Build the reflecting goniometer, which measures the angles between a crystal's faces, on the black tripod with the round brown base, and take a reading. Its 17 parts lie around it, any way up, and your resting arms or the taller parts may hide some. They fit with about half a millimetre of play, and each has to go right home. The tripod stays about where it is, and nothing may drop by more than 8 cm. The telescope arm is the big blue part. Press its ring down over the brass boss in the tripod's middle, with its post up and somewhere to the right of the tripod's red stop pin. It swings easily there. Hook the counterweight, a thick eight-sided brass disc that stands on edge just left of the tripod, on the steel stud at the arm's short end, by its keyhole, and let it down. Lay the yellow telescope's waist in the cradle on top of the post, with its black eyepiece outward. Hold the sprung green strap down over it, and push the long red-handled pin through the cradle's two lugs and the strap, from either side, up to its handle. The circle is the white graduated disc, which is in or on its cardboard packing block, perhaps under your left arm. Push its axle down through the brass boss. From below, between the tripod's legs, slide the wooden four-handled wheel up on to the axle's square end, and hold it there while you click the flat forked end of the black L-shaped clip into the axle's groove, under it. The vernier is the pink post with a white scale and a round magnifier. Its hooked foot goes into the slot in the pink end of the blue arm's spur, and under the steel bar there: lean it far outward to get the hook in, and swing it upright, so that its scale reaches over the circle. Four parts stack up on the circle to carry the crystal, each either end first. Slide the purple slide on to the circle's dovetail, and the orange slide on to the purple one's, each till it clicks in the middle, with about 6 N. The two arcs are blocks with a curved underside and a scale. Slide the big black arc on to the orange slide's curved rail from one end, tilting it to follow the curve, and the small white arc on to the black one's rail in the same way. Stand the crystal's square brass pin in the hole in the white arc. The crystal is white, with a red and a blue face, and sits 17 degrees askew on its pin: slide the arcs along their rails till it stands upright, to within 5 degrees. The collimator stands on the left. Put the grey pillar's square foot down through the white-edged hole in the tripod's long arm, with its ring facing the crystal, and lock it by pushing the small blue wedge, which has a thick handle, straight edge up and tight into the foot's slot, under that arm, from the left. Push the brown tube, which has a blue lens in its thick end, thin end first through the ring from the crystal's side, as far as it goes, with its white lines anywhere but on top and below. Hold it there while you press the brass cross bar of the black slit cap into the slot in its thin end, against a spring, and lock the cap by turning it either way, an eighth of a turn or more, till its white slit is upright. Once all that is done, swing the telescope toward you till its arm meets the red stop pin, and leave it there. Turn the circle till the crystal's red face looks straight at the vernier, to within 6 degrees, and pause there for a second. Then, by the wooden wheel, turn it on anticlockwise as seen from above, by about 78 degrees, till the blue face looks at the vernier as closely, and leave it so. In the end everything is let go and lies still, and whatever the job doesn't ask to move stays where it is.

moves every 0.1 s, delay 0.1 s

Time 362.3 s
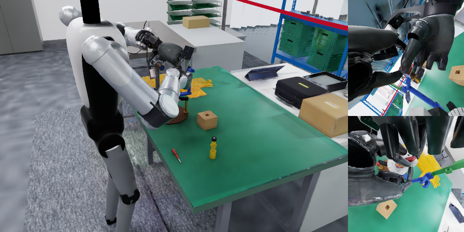C530 R508624574451516586581545538032e490620466 L510619575564571528457503590017e434597635

hold
hold
R500500500500500500470
R500500500500500500470
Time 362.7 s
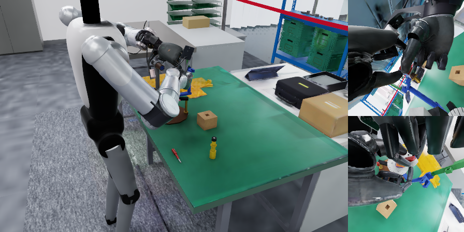C530 R508624574451516586581545538024e490619465 L510619575564571528457503590017e434597635

R501500500500501500487
R501500500500501500487
R501500500500500500487
hold
